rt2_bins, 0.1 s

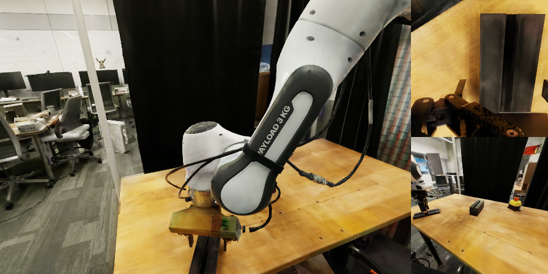R 434 269 17, 0 -1 -100, 69 72 0, 85. Camera 94 485 488, 78 -51 -35, -56 -83 -4

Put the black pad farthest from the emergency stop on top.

0 128 128 128 128 128 128 0
